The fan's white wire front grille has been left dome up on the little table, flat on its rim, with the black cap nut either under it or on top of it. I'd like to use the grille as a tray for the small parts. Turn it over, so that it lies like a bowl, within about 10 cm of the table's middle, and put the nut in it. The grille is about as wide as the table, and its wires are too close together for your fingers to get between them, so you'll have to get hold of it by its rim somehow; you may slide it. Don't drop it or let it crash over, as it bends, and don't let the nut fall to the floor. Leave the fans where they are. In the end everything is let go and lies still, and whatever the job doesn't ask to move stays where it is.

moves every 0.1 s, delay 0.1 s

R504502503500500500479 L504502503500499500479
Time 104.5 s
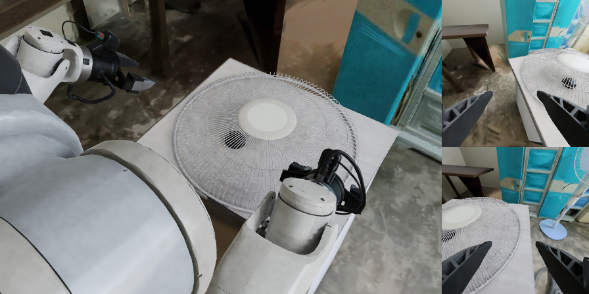C549 R557663367541558571587498451082e486626259 L458661444567556549559499419083e392627338

R508503506499500501479 L509504506499499501479
R516506513498500501468 L519508511498498502468
R522509519498501501478 L525511516498497503478
R525510521497501502468 L529513517497498502468
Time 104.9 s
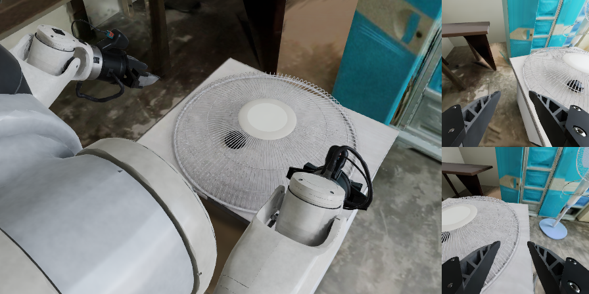C549 R563666371540560569587498451042e491626264 L464664449563559550562500421043e397627342

R525510522497500503478 L529513517497497502478
R522508520498500502489 L524511515498497503489
R523509519498501501478 L526512514497498503478
R522510519498500502479 L525512516497497503479
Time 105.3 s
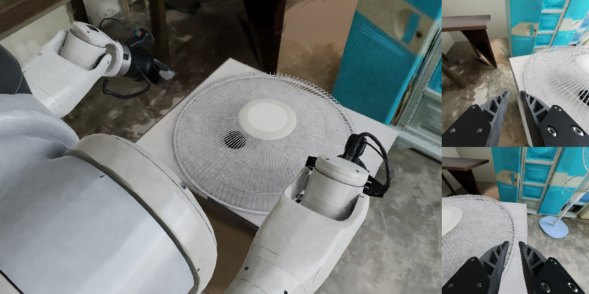C549 R572671379539564566587499450008e499626274 L474669456559563551565500424009e406627350

R521508518498500502492 L525510514498498502492
R513504510 L514507507
R510503509 L511506506499499501500
R510505509499500500500 L512507507498498501500
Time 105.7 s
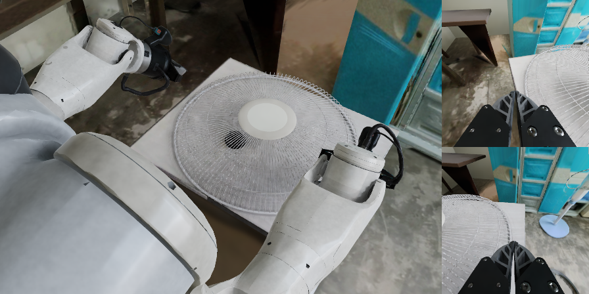C549 R578673384538566565587500450000e506624282 L481673460556566551567500426000e413625356

R511503509498500501500 L515505507
R509502508 L511505505499499501500
R508502506 L509504504
R505502504 L507502502
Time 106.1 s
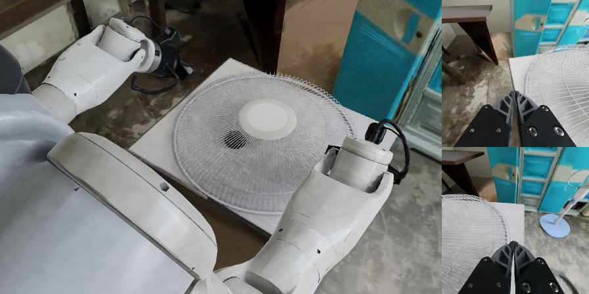C549 R582675387537567564587500450000e509623286 L485675463554567551569500427000e417624359

R505502504499500500500 L506502503500500501500
R506502505 L507502503
R506501505 L508502503499500501500
R504501504 L506503503
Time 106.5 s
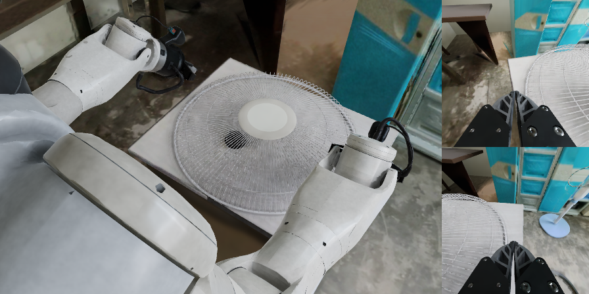C549 R584676388537568564586500450000e510621288 L487676464553568551569500428000e419623361

R502501502 L505501501
L503500499
L502499499
hold
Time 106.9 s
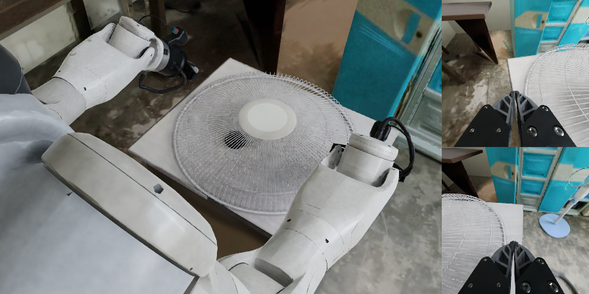C549 R584676389537568564587500450000e511621289 L488676465553568550569500427000e421622362

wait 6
R501503503 L502503501
R502506505 L504507503
R502512510499501501500 L509514505
R503518514 L512518506
R502521517 L515522506
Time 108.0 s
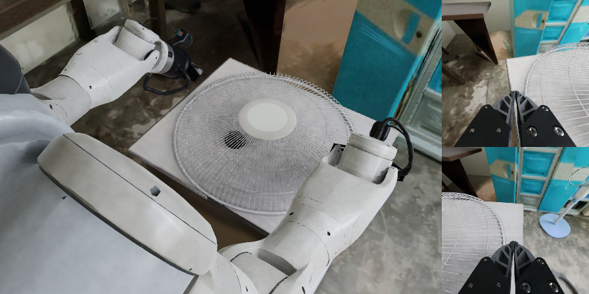C549 R586680393537568563586500449000e513619294 L492680467553568551569501427000e424620365

R502523517 L516525506
R497519516 L515521500
R494513513 L513516495
R490507508 L508509492
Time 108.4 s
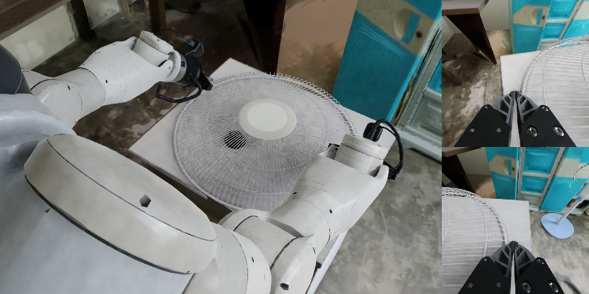C549 R585688399537568563586500449000e514615301 L498688468553568551569501427000e428616369

R487503504 L504503490
R481502499 L498503486
R476503496 L494504483
R472504492 L488505479
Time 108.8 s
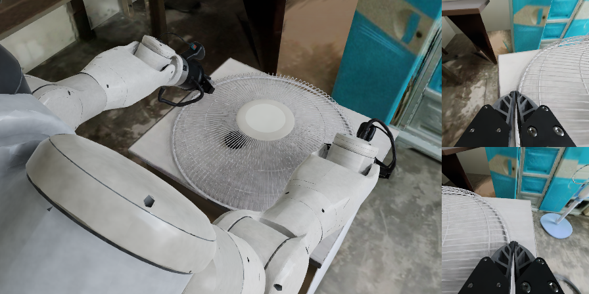C549 R583687398539568562586498448000e511617299 L496687466552567552570502428000e427618366

R469505489 L484506477
R467506488 L482507476
R466506487 L482507476
R465506486500499503500 L481507475
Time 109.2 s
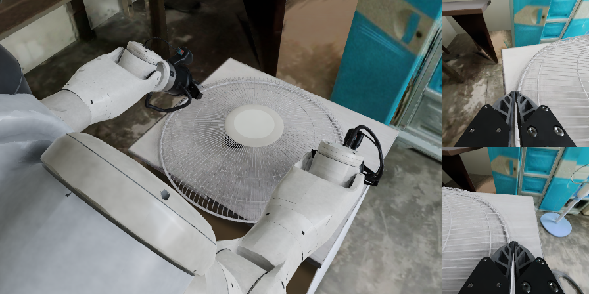C549 R575687392540567562585498448000e504623291 L488687460552567553570502428000e421623357

R465507486500499503500 L481507475
R466506487500498503500 L481507476
R467506487500498503500 L481506477
R473502488500499503500 L483503482
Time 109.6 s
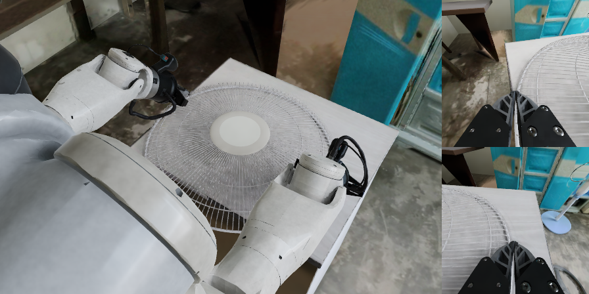C549 R566687386540567563586498448000e497626283 L480687453552567553570502428000e414626350

R479498489499499503500 L484499487
R488487490 L486488493
R496477491 L486478498
R503471491 L488471503
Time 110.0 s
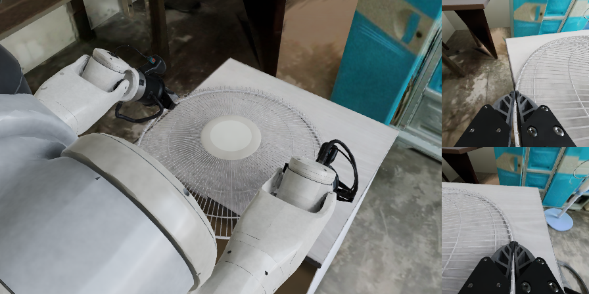C549 R561682382537569562586500449000e494627278 L474682450553569550569500427000e409627346

R504470491 L489470503
R502477493 L492477501
R501484495 L493484501
R500493497 L496494500
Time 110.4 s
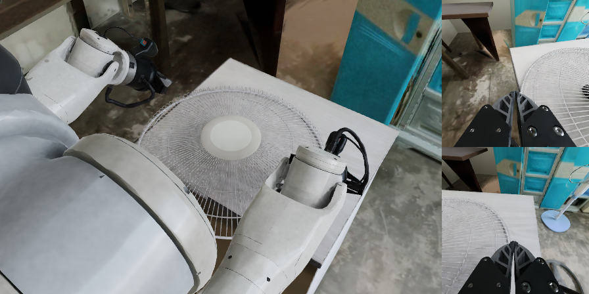C549 R562673379537569562586500449000e494627275 L471673450553568550569500427000e406628345

R501498498 L497499501
L498501500
L498501500
L498501500
L498501500
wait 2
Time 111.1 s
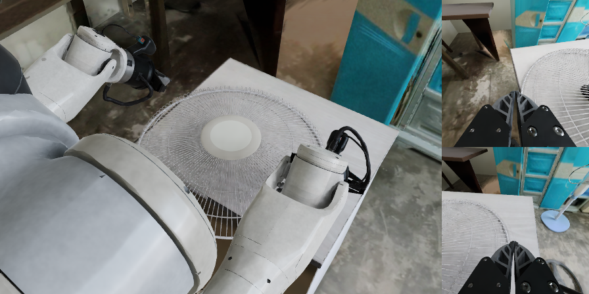C549 R562672379537569562586500449000e494627274 L471672450553568550569500427000e405628345

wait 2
R499499498500499500514 L497500497499499498500
R498499497500499500509 L494499493498498496500
R497500493500498500511 L490499485496497493500
R496500491500497500505 L486498479494497490500
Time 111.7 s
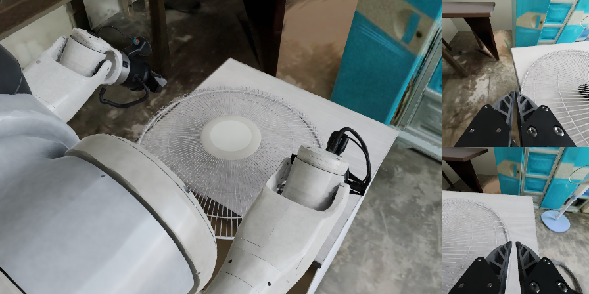C549 R561672377535569563587500451011e494627272 L468672447556567549570493429000e404628341

R497499488500497500511 L481499475493496488500
R495498488500497500509 L479498474493495486500
R497499491500498500505 L485499482495496491500
R496500491500498500508 L484498482495496492500
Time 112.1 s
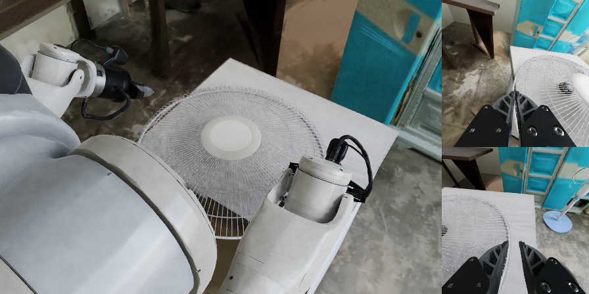C549 R559672373533569564589500454022e495627267 L460672438563562547572475435000e401628331

R496499489500497500508 L484496475493496487500
R497499492 L484501481495497491500
R498499492500497499508 L485499482495497491500
R496499489500496500508 L483496476493496487500
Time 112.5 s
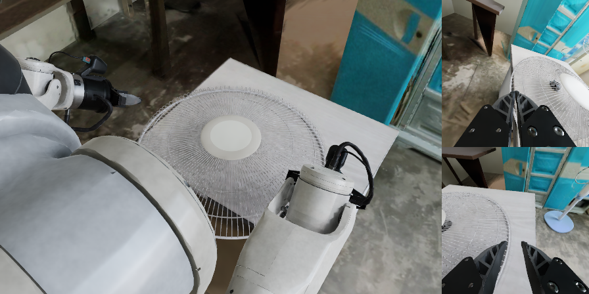C549 R558671369530569566591500458033e495626263 L455670429571554545569459441000e399626322

R497500491 L484501481495496492500
R497499491500498500509 L486500481495496491514
R495499489500497500508 L484497475493496486509
R498500491 L485502482494497492505
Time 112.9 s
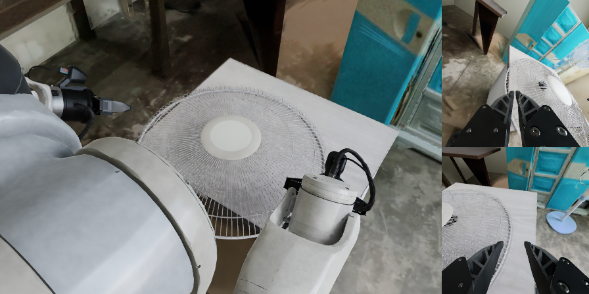C549 R556671365527570566592500462044e496625258 L447670420577546544563442449010e399624314

R496499491500497500508 L491503481494497492510
R495498489500496500508 L494502473493495486512
R496499485499496499512 L494508467491494486520
R494499486500496500508 L499508466490495485514
